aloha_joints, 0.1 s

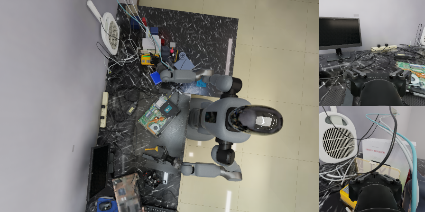R joints -56 68 19 87 39 -12 63, 579 -523 88, 57 -76 -31, -80 -60 0, 0. L joints 111 -65 -57 -119 -29 10 23, 420 329 130, 92 -28 -27, -29 -96 0, 102. Camera 415 42 1419, 1 -7 -100, -99 -14 0
[1.944, -1.135, -1.002, -2.079, -0.514, 0.181, 0.409, 1.00, -0.985, 1.182, 0.328, 1.516, 0.681, -0.210, 1.094, 0.00]

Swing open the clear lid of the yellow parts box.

[1.944, -1.135, -1.002, -2.079, -0.514, 0.181, 0.409, 1.00, -1.009, 1.209, 0.304, 1.568, 0.661, -0.218, 1.144, 0.35]
